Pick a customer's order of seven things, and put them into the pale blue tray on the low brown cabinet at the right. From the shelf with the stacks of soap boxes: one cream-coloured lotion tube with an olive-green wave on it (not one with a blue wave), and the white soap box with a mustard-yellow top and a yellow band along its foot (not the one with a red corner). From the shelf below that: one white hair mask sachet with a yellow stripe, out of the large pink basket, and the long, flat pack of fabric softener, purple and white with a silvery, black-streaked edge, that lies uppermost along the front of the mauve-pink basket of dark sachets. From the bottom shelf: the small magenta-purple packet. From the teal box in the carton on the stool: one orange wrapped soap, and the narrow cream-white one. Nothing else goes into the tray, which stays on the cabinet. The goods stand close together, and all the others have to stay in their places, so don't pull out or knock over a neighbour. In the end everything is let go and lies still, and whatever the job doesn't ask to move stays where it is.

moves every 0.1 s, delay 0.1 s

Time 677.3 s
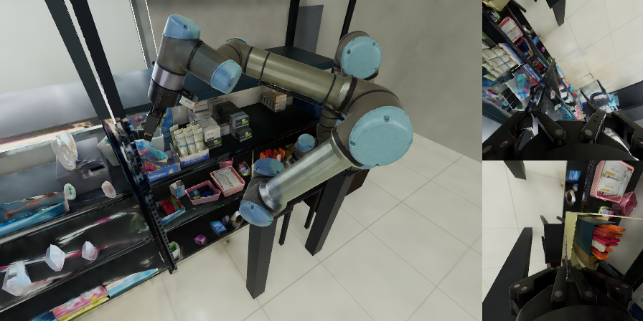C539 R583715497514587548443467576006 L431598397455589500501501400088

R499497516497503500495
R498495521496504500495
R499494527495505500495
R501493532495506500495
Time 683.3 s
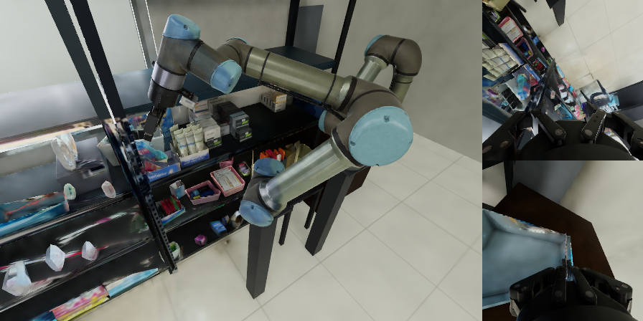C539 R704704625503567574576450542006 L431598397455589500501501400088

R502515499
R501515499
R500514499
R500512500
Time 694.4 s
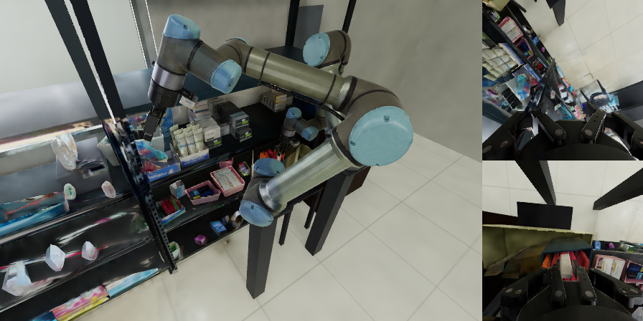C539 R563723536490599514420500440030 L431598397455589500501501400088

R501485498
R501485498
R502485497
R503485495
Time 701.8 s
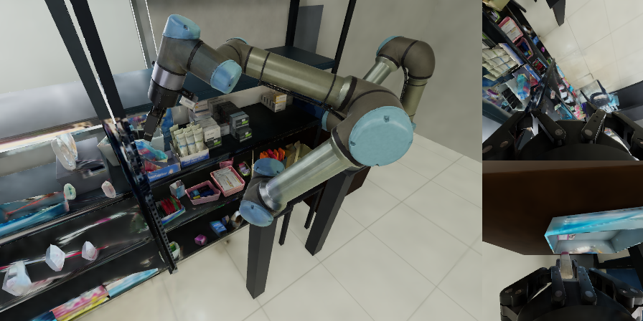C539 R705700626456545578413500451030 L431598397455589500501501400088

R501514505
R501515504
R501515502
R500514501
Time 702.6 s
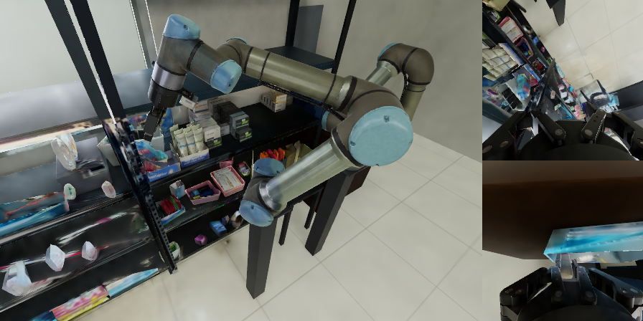C539 R706710627456545578413500451030 L431598397455589500501501400088

R501507500
R501504500
R500502500
R500501500499501500515
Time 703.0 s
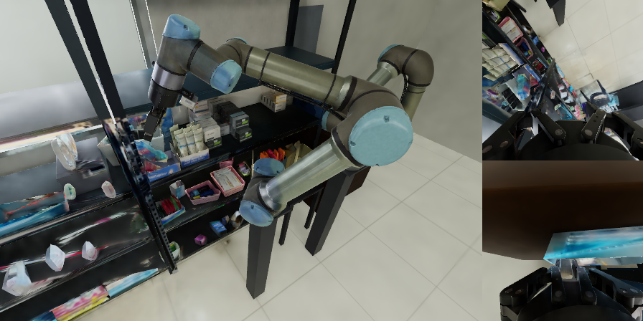C539 R706712628456545578413500451030 L431598397455589500501501400088

R500501500499501500515
R500501499500500500515
R499500499500500500508
hold
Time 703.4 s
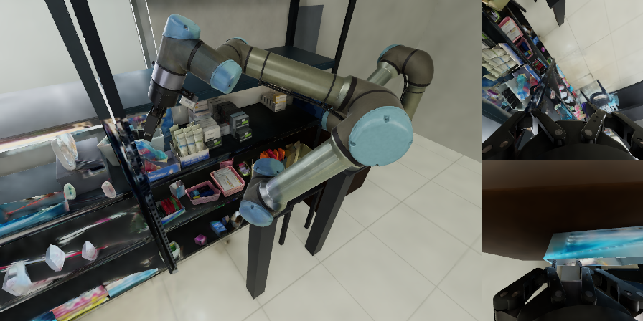C539 R706712628457545578413500451045 L431598397455589500501501400088

hold
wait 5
R502497497
R504494493
R506491490
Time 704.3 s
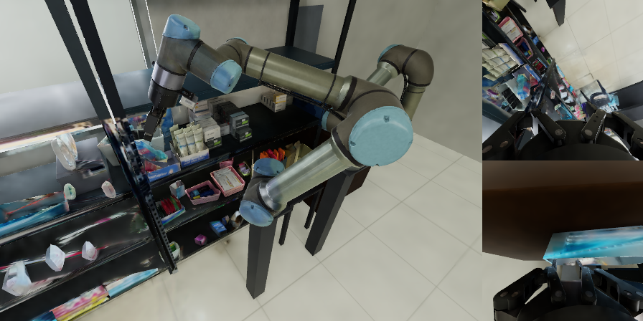C539 R706711627457546578412500452045 L431598397455589500501501400088

R506491490
R505490491
R505489492
R504488493500500500481
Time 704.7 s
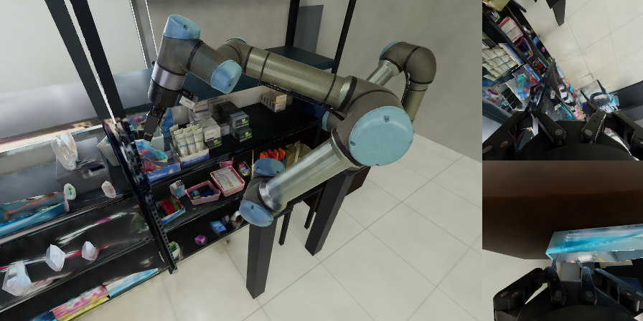C539 R708708624457546578412500452045 L431598397455589500501501400088

R504487494500500500481
R503487495500500500482
R503487496
R502492497
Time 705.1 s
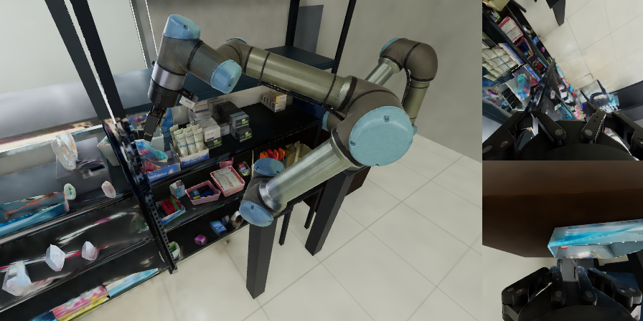C539 R709703622457546578412500452026 L431598397455589500501501400088

R501496498
hold
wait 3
R489501499498499500500
R459501494492497500500
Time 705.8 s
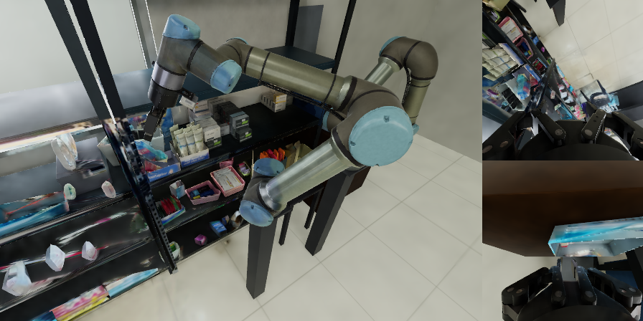C539 R709702621457546578412500452026 L431598397455589500501501400088

R418502485483494500500
R384503469475492498500
R368506450471492496500
R367508430470493492500
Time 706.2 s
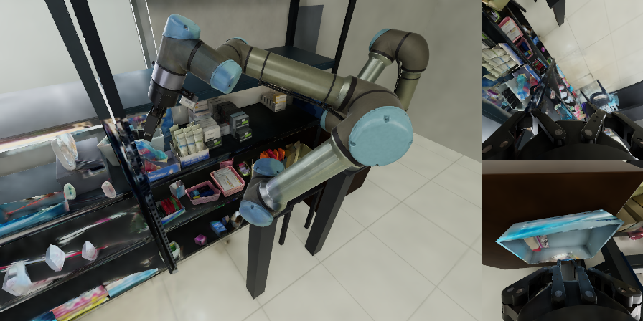C539 R679703613452562562416489447026 L431598397455589500501501400088

R381510416471495490500
R403510413475497488500
R431509424481499489500
R459506449489500492500
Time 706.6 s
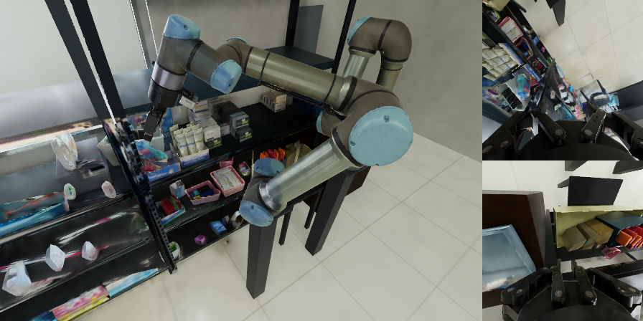C539 R638706584459585534417481447026 L431598397455589500501501400088

R483502476496500497500
R496500494
hold
hold
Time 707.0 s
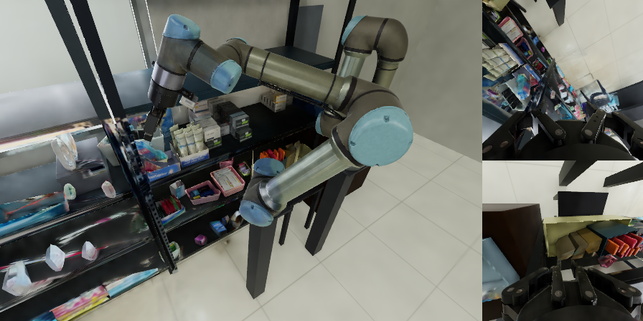C539 R631707575463588529416482448026 L431598397455589500501501400088

hold
R497501500499500499500
R491503499498499499500
R481505497496498498500
R472508494494498497500
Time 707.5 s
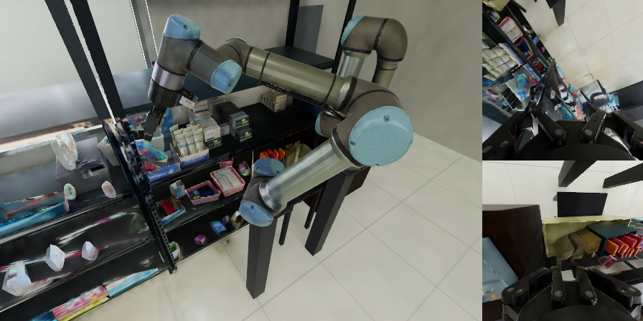C539 R629708574463589527417481448026 L431598397455589500501501400088

R463510491492498495500
R458512488492499494500
R452512485493499493500
R450512482494499492500
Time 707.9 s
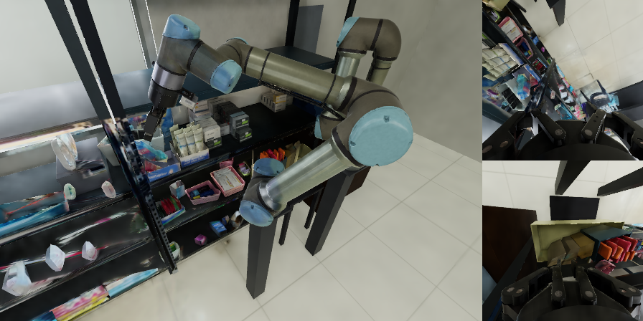C539 R615711571469593518416482448026 L431598397455589500501501400088

R447511479496499491500
R447510477498500491500
R448509474500501492500
R450508473501501493500
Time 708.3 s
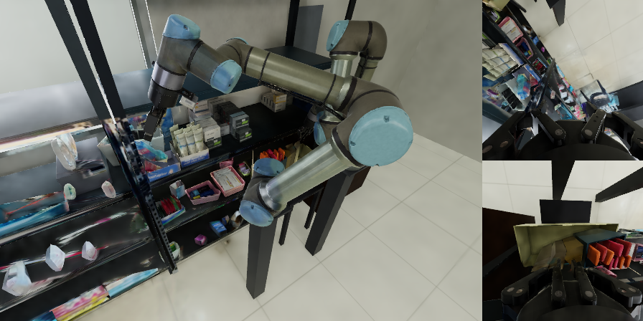C539 R597715563479597513415489448026 L431598397455589500501501400088

R454506472503501494500
R458505473504501495500
R464503474504501496500
R470503477504501498500
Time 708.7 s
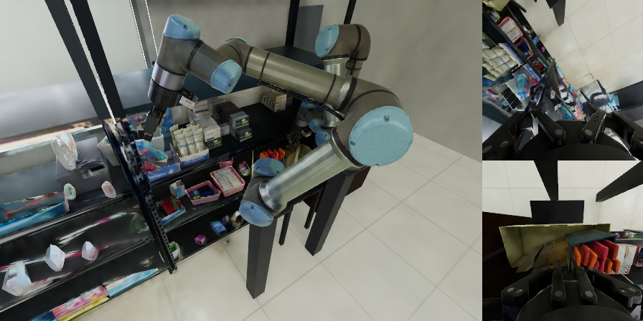C539 R580717553486598517414497449026 L431598397455589500501501400088

R478501482503501499500
R487501489
R494500495
hold
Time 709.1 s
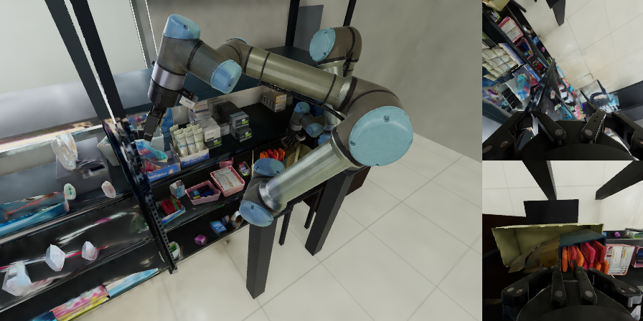C539 R573718547488597520413499450026 L431598397455589500501501400088

hold
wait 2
R500506502
R499511504501501500500
R499515505
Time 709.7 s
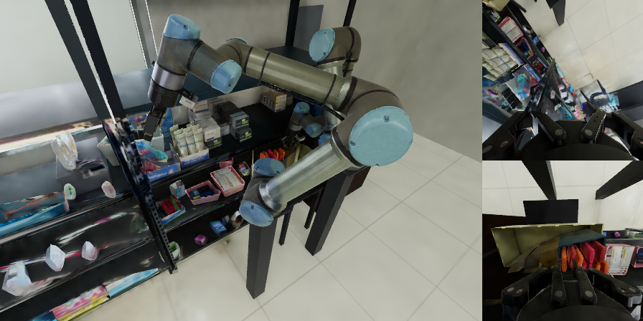C539 R572719547488597520413500450026 L431598397455589500501501400088

R499514505501502501500
R500514504501502501500
R499514504
R499515504500502500500
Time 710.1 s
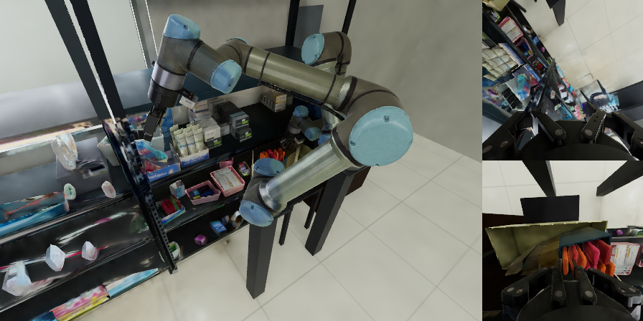C539 R572724549487597522412500452026 L431598397455589500501501400088

R499515504
R499514503
R499512502
R499511502
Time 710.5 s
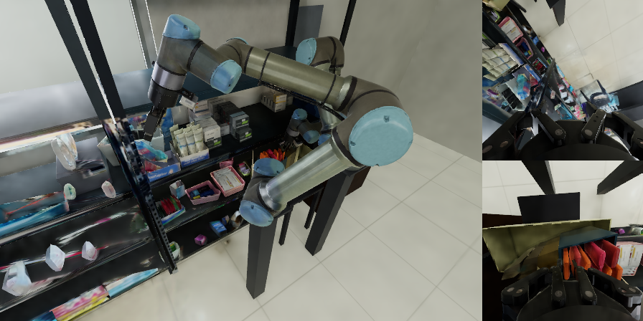C539 R572729550488597522412499453026 L431598397455589500501501400088

R499510502
R500508501
R500506501
R500504500
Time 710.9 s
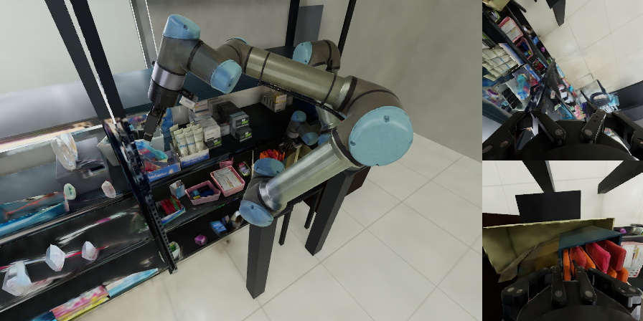C539 R571732550488597522412500453026 L431598397455589500501501400088

R500502501
R500500500500501500475
R500500500500501500475
R500500500501500500476
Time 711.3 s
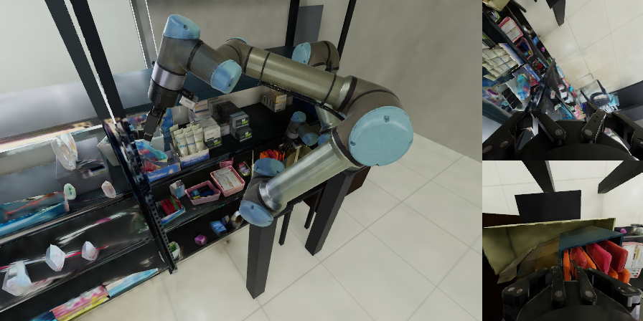C539 R571733550488597522411500454022 L431598397455589500501501400088

R500500501501500500481
R500500500500500500481
R500500499499500500481
hold
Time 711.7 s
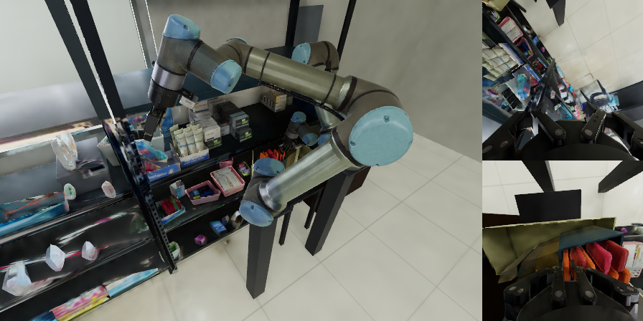C539 R571733551488597522411500454020 L431598397455589500501501400088

hold
hold
hold
R501495500
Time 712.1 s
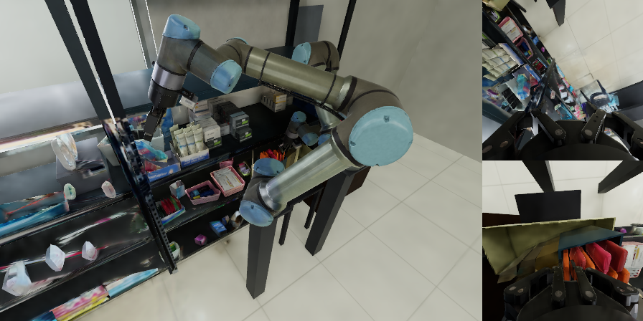C539 R571733551488597522412500453020 L431598397455589500501501400088

R501489499
R501485499
R500485499
R500485498
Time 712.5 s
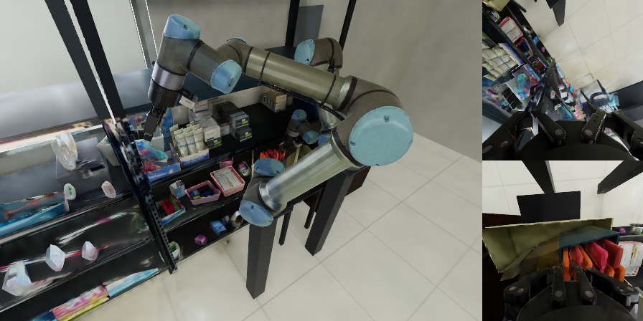C539 R572729551488597522411500454020 L431598397455589500501501400088

R501484498
R501484497
R501485498
R501485497
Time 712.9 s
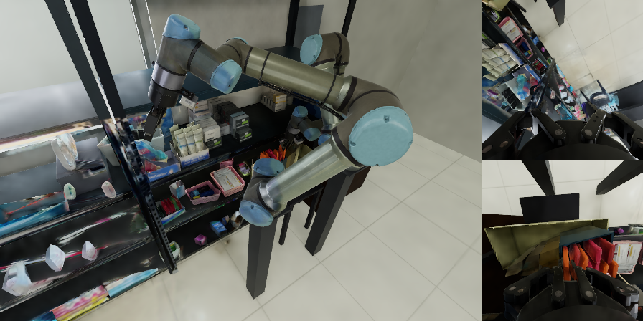C539 R572724550488597522411500454020 L431598397455589500501501400088

R502485496
R502485496
R502485496
R503486495
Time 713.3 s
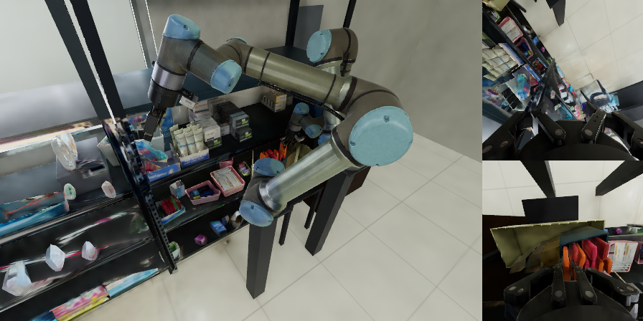C539 R573719549488597522411500454020 L431598397455589500501501400088

R505487494498500499490
R507489492496500498490
R508490492495500498490
R509491491496500498490
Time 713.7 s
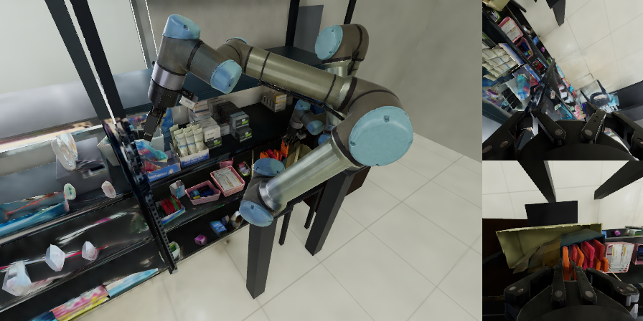C539 R575714546489598519411500454020 L431598397455589500501501400088

R510491491496500498490
R510491491495500497490
R510491491495500497490
R509491491495500498490
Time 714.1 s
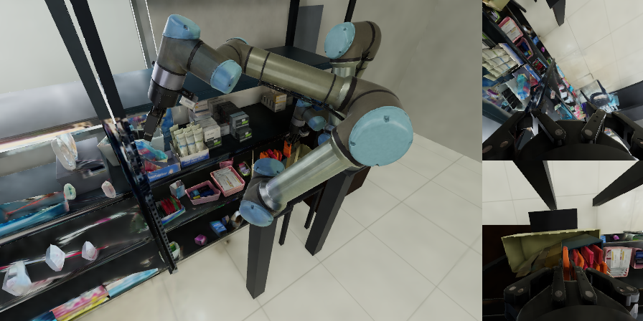C539 R578711543492599513411500454020 L431598397455589500501501400088

R509491491496500498490
R506495494497500499490
R502498497
hold
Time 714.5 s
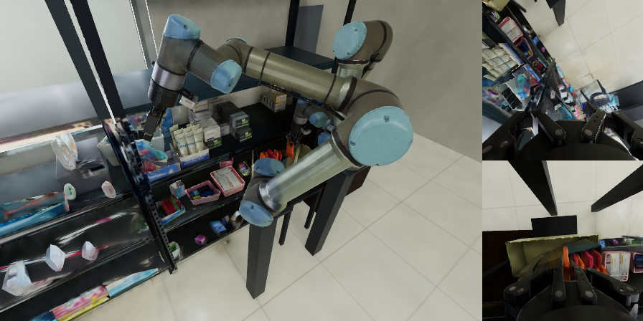C539 R581709540495599509411499454020 L431598397455589500501501400088

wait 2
R501499501
R507498505499503501490
R515495511498507502490
R523493515497511503490
R530491518496514504490
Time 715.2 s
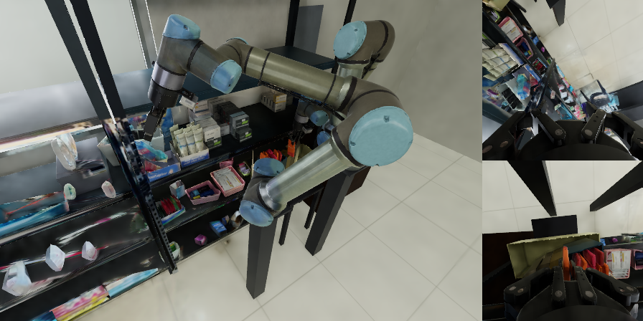C539 R584708543493599508409497459020 L431598397455589500501501400088

R536490520496516506490
R542488521496519508490
R545487519497520508490
R547486517498522509490
